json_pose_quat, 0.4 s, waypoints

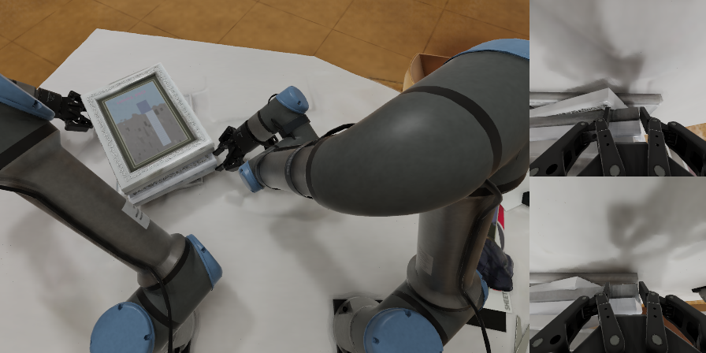R 447 150 58, -20 71 -67, -96 -27 0, 50. L 593 550 62, 17 -64 -75, 97 26 0, 51. Camera 79 -5 754, 42 1 -91, 2 -100 0
{"right": {"position": [0.447, 0.150, 0.058], "rotation": [0.243, -0.730, 0.551, 0.323], "gripper": 0.050}, "left": {"position": [0.593, 0.550, 0.062], "rotation": [0.282, 0.568, 0.742, -0.217], "gripper": 0.051}}

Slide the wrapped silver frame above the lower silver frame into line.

{"right": {"position": [0.450, 0.148, 0.057], "rotation": [0.241, -0.733, 0.546, 0.325]}, "left": {"position": [0.588, 0.551, 0.063], "rotation": [0.284, 0.562, 0.746, -0.214], "gripper": 0.050}}
